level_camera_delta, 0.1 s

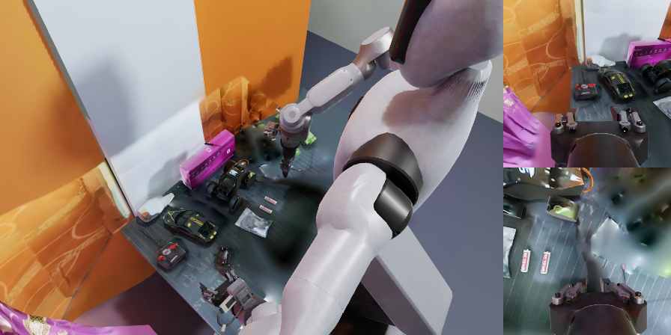R 135 1143 852, 0 100 0, 35 0 94, 25. L -119 1031 398, -55 58 61, 74 0 67, 59. Camera 1203, 0 79 61, 100 0 0

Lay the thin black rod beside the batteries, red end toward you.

R528503547501490500501 L500500500500500500501
